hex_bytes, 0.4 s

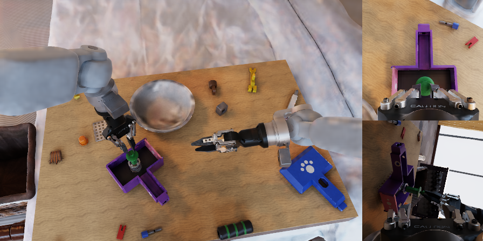R 44 723 365, -97 25 -6, -23 -95 -19, 58. L -147 762 369, 18 96 -23, -77 -1 -63, 16. Camera 977, 0 85 53, 100 0 0

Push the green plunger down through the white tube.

8008008008008008006A17DC80187A800800800FE5
